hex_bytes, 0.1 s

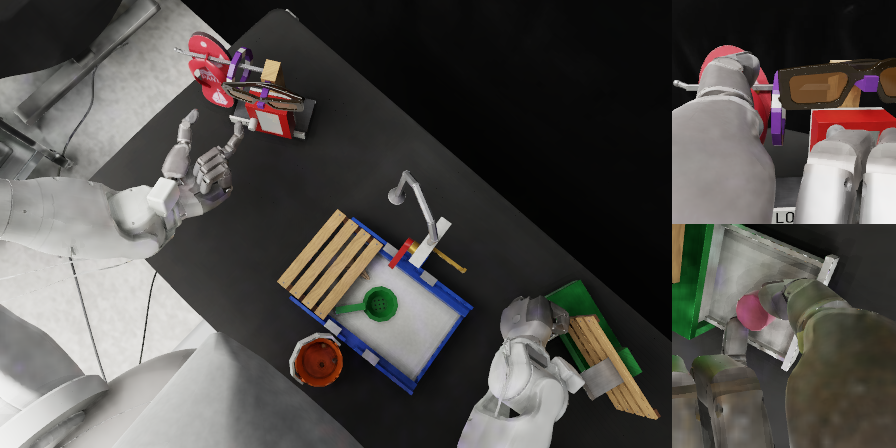R 383 971 18, 65 76 0, -1 0 -100, 19, tips -40 -86 193, -37 -112 194, -19 -80 96, 0 -82 92, 20 -87 81. L -203 802 350, 35 -44 83, 77 63 1, 69, tips -52 62 200, -51 143 200, -17 78 100, 1 80 93, 21 83 84. Camera 998, 0 98 21, 100 0 0

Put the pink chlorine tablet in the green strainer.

80F80C7BC8008177DAFFF80080080080080080080080080080080080080080080080080080080080080043B800800800800800800800800800800800800800800800
